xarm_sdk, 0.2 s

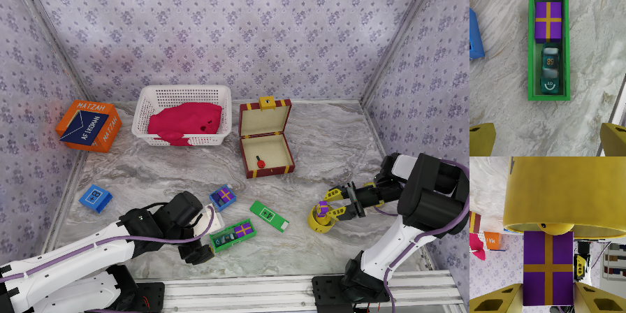R 212 -273 100, -2 86 -51, -100 -6 -6, 33. L 130 95 99, 18 -46 -87, -93 -36 0, 73. Camera -122 35 848, 57 -4 -82, -4 -100 2
right.set_servo_cartesian([212.1, -272.5, 100.4, -173.1, 59.3, -80.8])
right.set_gripper_position(306)
left.set_servo_cartesian([129.7, 94.7, 98.8, -179.9, -29.8, -68.7])
left.set_gripper_position(670)

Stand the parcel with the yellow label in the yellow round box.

right.set_servo_cartesian([203.1, -265.6, 107.9, -181.7, 62.6, -88.9])
right.set_gripper_position(206)
left.set_servo_cartesian([129.7, 94.8, 98.8, -179.9, -29.8, -68.7])
left.set_gripper_position(664)
